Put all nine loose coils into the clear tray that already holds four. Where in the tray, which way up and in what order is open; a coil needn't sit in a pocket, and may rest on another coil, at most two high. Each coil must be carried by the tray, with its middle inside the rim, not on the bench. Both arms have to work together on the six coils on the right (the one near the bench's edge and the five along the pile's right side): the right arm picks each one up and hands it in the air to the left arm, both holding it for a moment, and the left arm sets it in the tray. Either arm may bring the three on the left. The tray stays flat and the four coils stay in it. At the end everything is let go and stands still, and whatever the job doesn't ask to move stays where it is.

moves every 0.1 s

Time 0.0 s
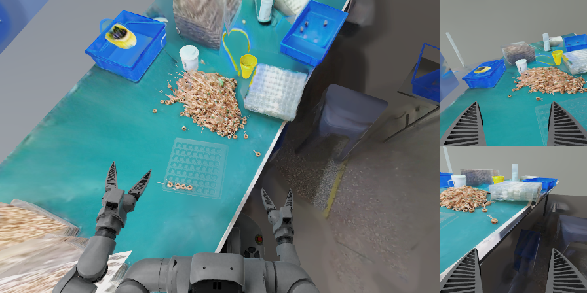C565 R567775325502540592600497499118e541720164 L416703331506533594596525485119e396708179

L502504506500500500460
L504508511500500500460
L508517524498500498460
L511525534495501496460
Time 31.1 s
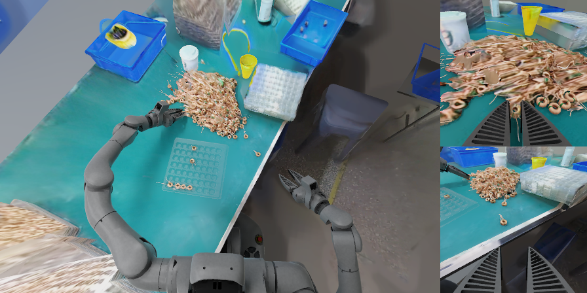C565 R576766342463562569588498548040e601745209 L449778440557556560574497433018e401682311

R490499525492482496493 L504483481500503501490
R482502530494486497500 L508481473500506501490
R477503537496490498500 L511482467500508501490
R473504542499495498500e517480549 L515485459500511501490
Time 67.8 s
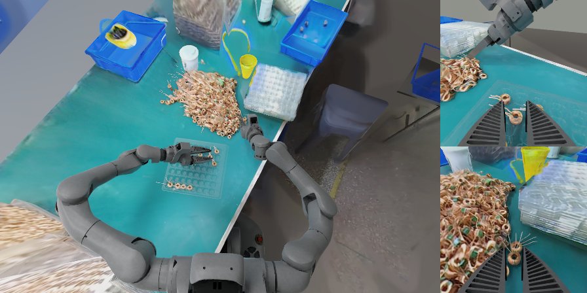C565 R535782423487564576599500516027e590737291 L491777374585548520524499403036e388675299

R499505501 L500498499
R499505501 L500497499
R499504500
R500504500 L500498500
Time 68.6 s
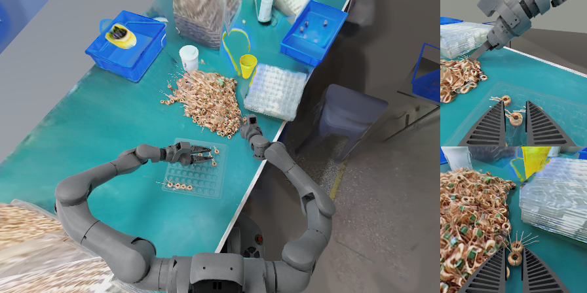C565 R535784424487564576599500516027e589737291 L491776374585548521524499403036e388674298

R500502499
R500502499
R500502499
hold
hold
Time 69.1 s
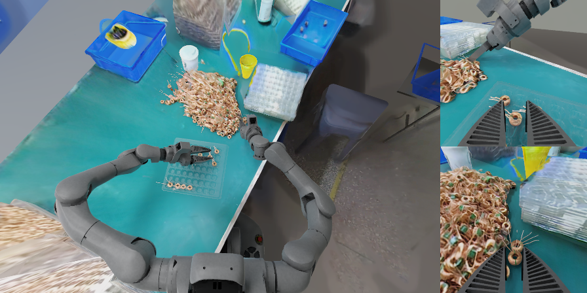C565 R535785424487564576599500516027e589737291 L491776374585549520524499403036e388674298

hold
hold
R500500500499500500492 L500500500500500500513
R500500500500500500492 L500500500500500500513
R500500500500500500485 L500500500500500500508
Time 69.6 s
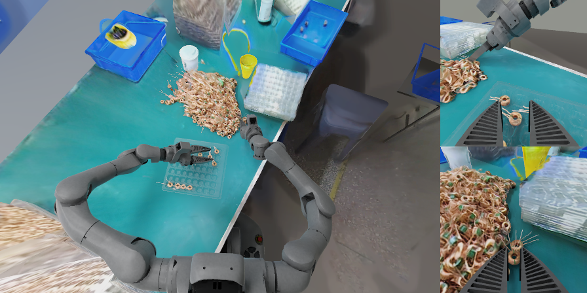C565 R535785424487565575599500516019e589737291 L491776374585549520524499403048e388674298

R500499500500500500487
R500500500500500500488
R500500500500500500492
R500500500500500500492
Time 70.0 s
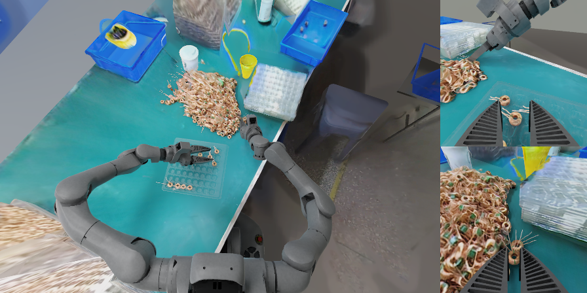C565 R535785423487564575599500516018e589737291 L491776374585549520524499403049e388674298

R500500500500500500492
hold
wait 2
R500493498
R500486496
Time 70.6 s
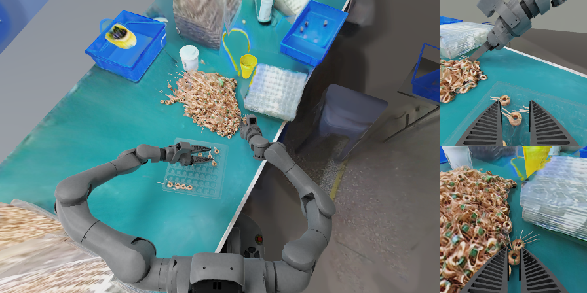C565 R534784423487565575599500517018e590737290 L491776374585549520524499403049e388674298

R499473487499498504490 L501493500
R497464478498496508490 L501487501
R497467467495493514490 L508474505501497496500
R495474459493491520490 L514465509502494494500
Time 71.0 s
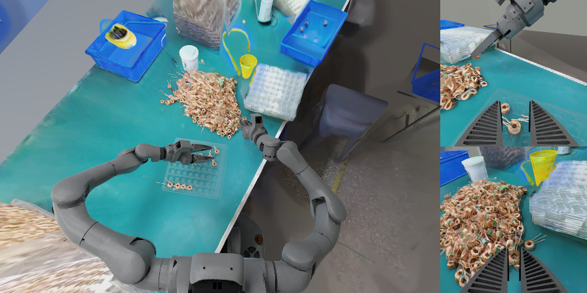C565 R530770412470564571595519524018e598733286 L493770374586546522526498403049e387672297

R496482457493490521490 L527466516504490491500
R496489456492490521490 L539471522505488490500
R494492458492491519490e522500469 L543485519503491491500
R494495460493492517490e516503471 L542496516502495493500
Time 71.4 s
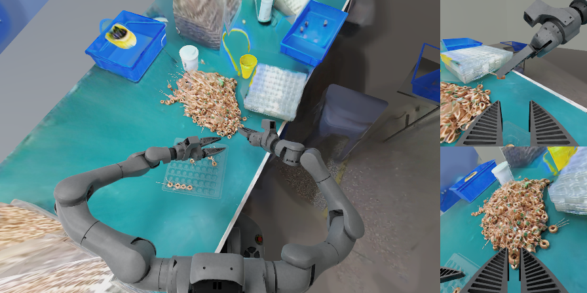C565 R524762396442556559581548534018e609731275 L507760383587534536539499408049e389673299

R490503462494494513490 L536504513501498497500
R491504468496496508490 L532508512
R491500480498498504490 L525507511
R493499488 L521506509
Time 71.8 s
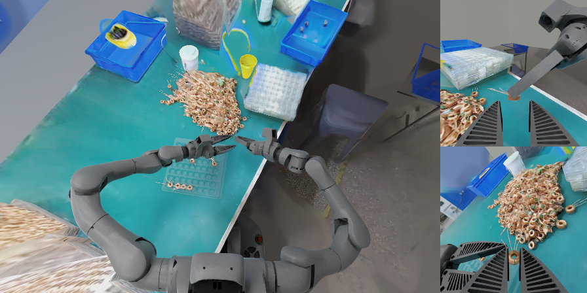C565 R519763385433552553573558536018e612731268 L518762387587533537540498408049e397676307

R497498496 L514504507
L510502506
R501498502 L505500504
R501498502 L502498503
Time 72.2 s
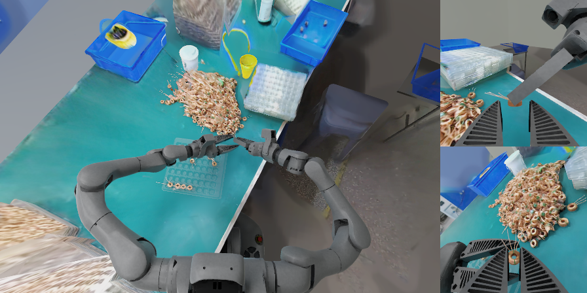C565 R519763384433552553573558536018e612732267 L521764388587533537540498408049e400677310

R501498502 L501497503
R501498501 L501497503
L500497503
L500497503
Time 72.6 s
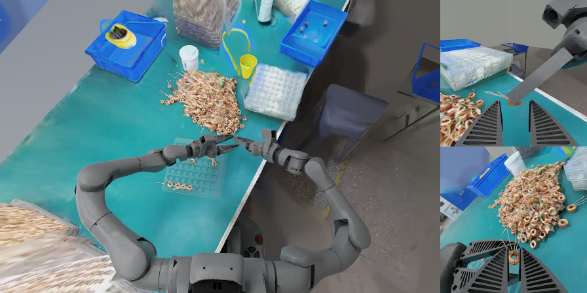C565 R519762384433552553573558536018e612732267 L521763388587533537540498408049e400677310

L500498502
hold
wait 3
L500500500500500500492
L500500500500500500492
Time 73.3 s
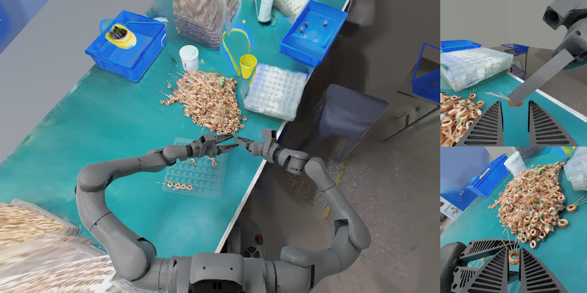C565 R519762384433552553573558536018e612732267 L521763388587533537540498408043e400677310

L500500500500500500484
L500500500500500500484
L500500500500500500484
L500500500500500500484
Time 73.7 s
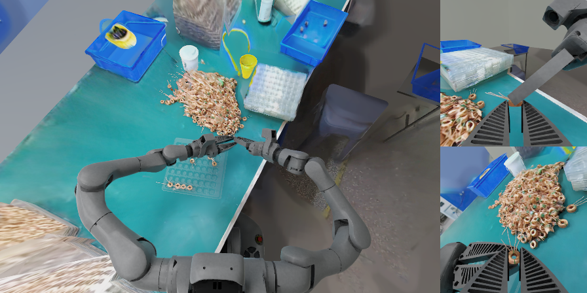C565 R519762384433552554573558536018e612732267 L521763388587533537540498408020e400677310

L500500500500500500486
L500501500500500500488
L500501500500500500492
L499500500500500500492
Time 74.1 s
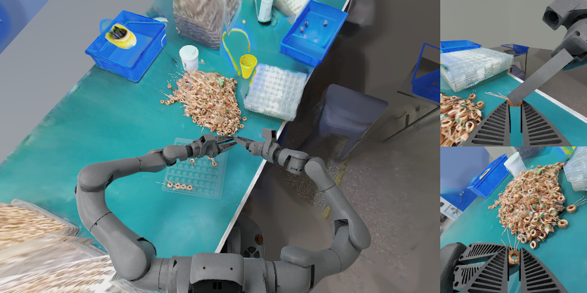C565 R519762384433552554573558536018e612732267 L522763388587532537540498408019e400677310

L499500500500500500492
hold
hold
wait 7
R500500500500500500514
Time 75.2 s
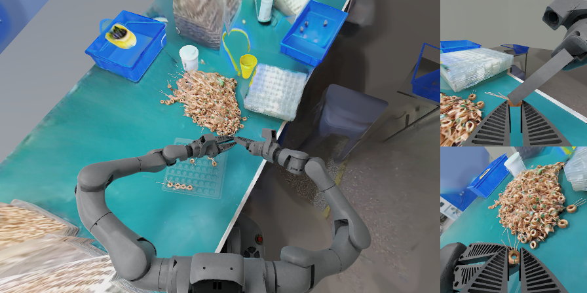C565 R519762384433552554573558536019e612732267 L522763388587532537540498408019e400677310

R500500500500500500510
R500500500500500500508
hold
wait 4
R503497503 L496501497
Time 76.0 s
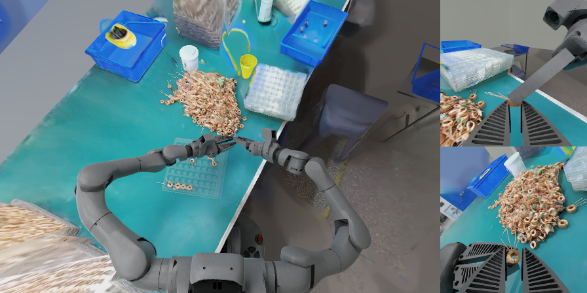C565 R519762384433552554573558536026e612731268 L521763388587532538540498409019e399677309

R506493506 L492501494
R512492518503497495500 L483501485500503501490
R516493528505494491500 L476501478500505502490
R514496533506493489500 L472501476499507503490
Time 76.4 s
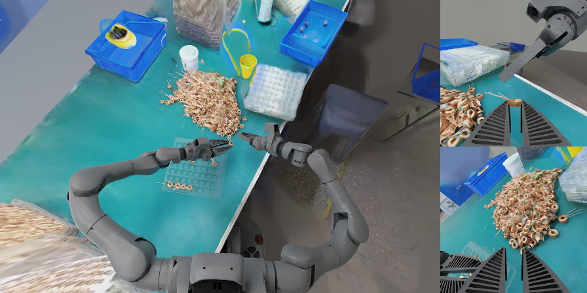C565 R525762392436556552576549541027e610729275 L514764382588534533536498407019e394676305

R512496534506492489500 L471502474499509504490
R508500531506491488500 L471503475499509505490
R508500531507492488500 L471504477499509506490
R505502529507492488500 L474505478499510505490
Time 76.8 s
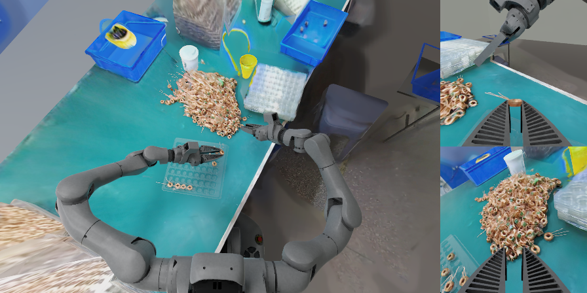C565 R531764404441563550578531553027e604725287 L503766371589541520522498402019e388673299

R505505528506492488500 L476507479500509505490
R504507529507491488500 L477509479500508505490
R504508531507491488500 L478509479499508504490
R503510534507492488500 L479512480499507504490
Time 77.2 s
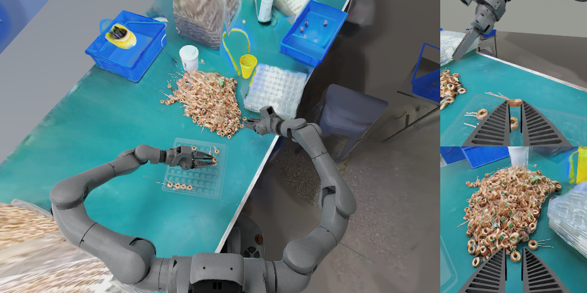C565 R535771414447570548576512564027e599720295 L495770362588546508510498401019e386672295

R503512536507492488500 L480515480499507503490
R500513530506494493500 L485515485500504502490
R497512525504496497500 L489517489
R497513515 L495514493
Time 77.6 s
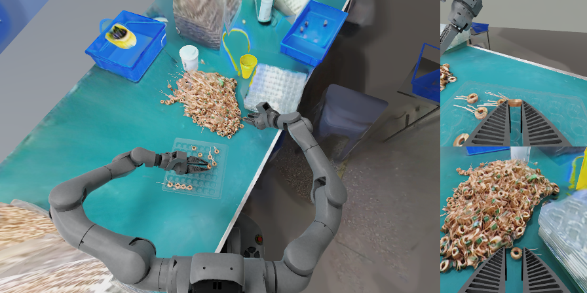C565 R537778425451572549572502570027e593718301 L489776356587548504506498400019e384674294

R496509509 L498511497
R497504504 L499507499
R498502501 L500503500
hold
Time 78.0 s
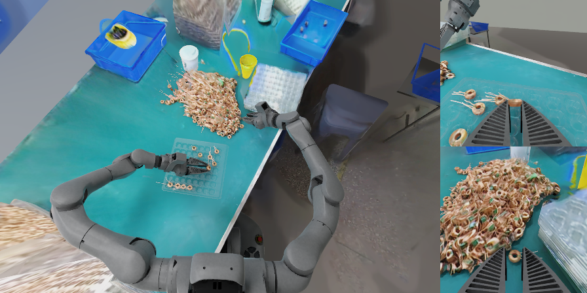C565 R536779427451572549571501570027e591719302 L489778355587548504506498400019e384675295

hold
hold
hold
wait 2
R500502501 L500500500500501500520
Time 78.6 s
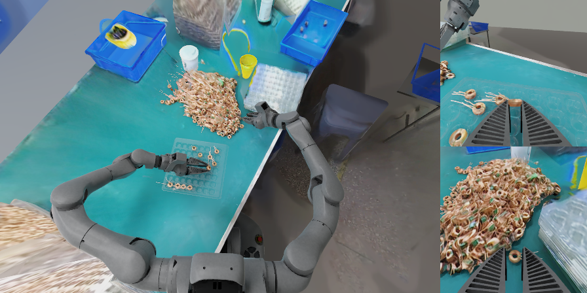C565 R536780427451572549571501570027e591719302 L489778356587549504506498400021e385675295

R499503501 L500500500500501500520
R498504501 L500500498500501500515
R498505501 L500500499
R499506501 L500499499
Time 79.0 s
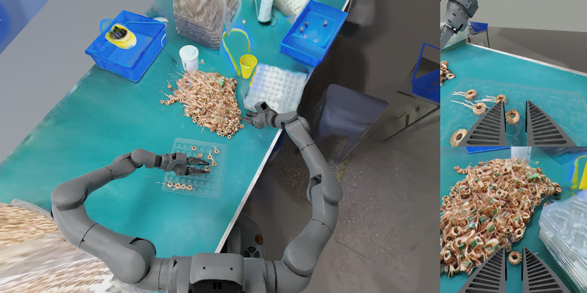C565 R536780428451572549571501570027e590719303 L489778356587549504505499400036e385675295

R499506501 L500499499
R499507501 L500498500
R499507500 L500498500
R498507500 L500498500
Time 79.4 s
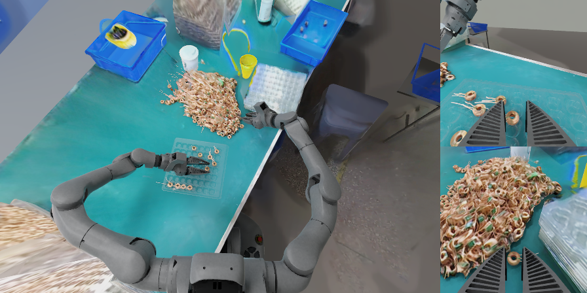C565 R535782428451572549571501570027e589720303 L489777356587548504505499400036e385675295

R498507500 L500498500
R498507500
R499507500 L499499499
R499506499
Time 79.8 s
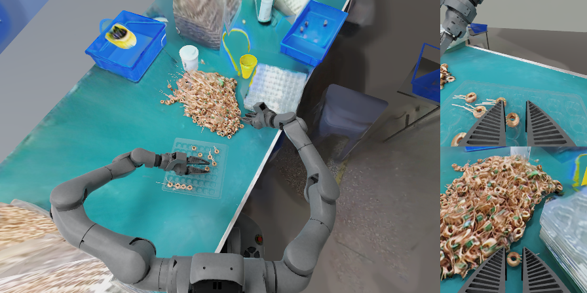C565 R535783429451572549571501570027e588720303 L489776356588548504505499400036e385675295

R499504499
R500503499 L499502499
R500502499 L499502499
R500502499
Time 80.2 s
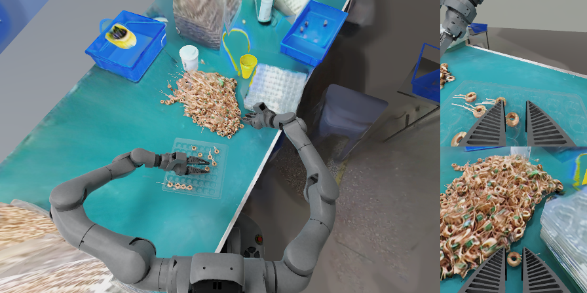C565 R535784429451572549571501570027e588720303 L489777356587548504505499400036e384675294

R500502499
R500502499
R500502499
hold
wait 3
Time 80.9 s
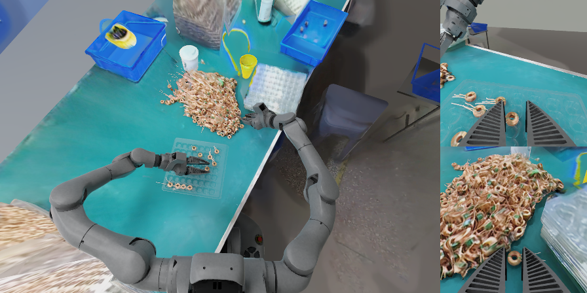C565 R535784429451572549571501570027e588720303 L489777356587549503505499400036e384675294

R501500499500500500492 L500500500500500500513
R501500498500500500492 L500500500500500500513
R501499498500500500485 L500500500500500500508
R501499499500501500487
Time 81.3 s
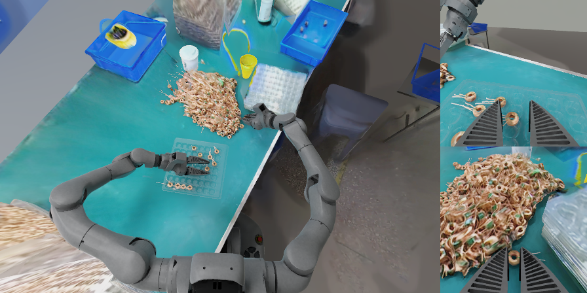C565 R535785428451572549571501571019e588720303 L489777356587549503505499400049e384675294

R501499500500501500488
R501499500499501500492
R501494499499500500492
R501488497500500500492
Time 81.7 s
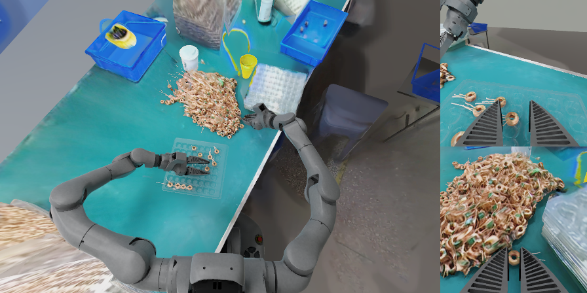C565 R535784427451573548571501571018e589720303 L489777356587549503505499400049e384675294

R499477488499502503490 L501495502
R498469481497504505490 L501489503500499499500
R498474471494506508490 L506480510500496498500
R497478467492507510490 L509476516501493497500
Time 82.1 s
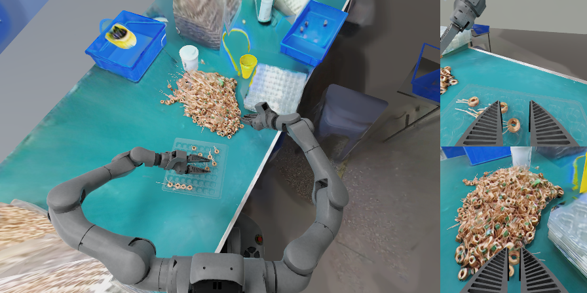C565 R531772419447570548574512566018e595719299 L490772357588547506508498400049e384673293

R498486464490508511490 L514474523502490495500
R497489464489509512490 L516474526502488494500
R496494465490508512490 L520479529502487494500e503494503
R496499466490507511490 L523483531502486494500e507496509
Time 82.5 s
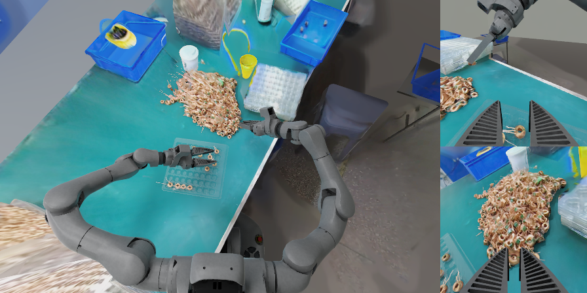C565 R528765406439565546577534554018e600723293 L496764368589540523525499403049e383672292

R496501467491507510490 L527486530502488494500
R495500468491507510490 L529490527502490494500
R494501467491507510490 L529497524501492495500
R494500468492507509490 L530500522501493496500
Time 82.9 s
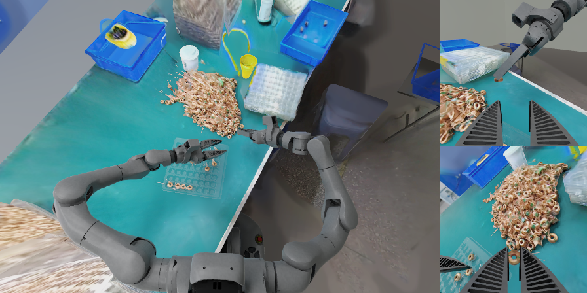C565 R523762393434560545575552542018e604729284 L507760380587533536539499408049e389673299

R493501472495505507490 L530503521500496498500
R492501475496504505490e516502476 L530506520
R493501482497502502490e512499484 L526507517
R496502490 L522508512
